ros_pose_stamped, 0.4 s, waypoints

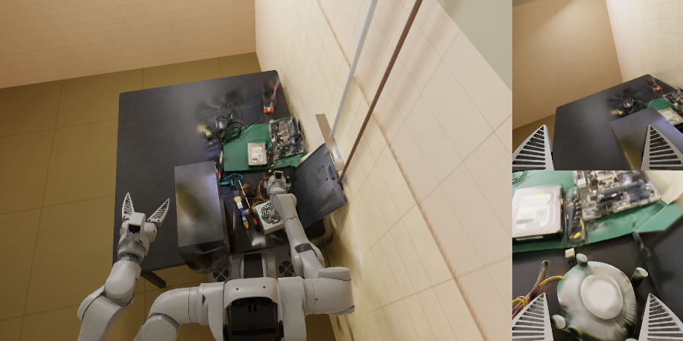R 667 -155 34, 61 -10 -78, -16 -99 0, 119. L 354 333 576, 93 0 -36, -10 -96 -27, 119. Camera -123 -19 1537, 51 -2 -86, -6 -100 -2
right_pose: {position: {x: 0.6666, y: -0.1552, z: 0.0337}, orientation: {x: 0.941, y: -0.075, z: 0.329, w: 0.025}}
right_gripper: {position: 0.1192}
left_pose: {position: {x: 0.3545, y: 0.3333, z: 0.5760}, orientation: {x: -0.815, y: 0.121, z: -0.560, w: 0.083}}
left_gripper: {position: 0.1187}

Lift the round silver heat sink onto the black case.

right_pose: {position: {x: 0.6685, y: -0.1564, z: 0.0349}, orientation: {x: 0.940, y: -0.075, z: 0.332, w: 0.024}}
right_gripper: {position: 0.0980}
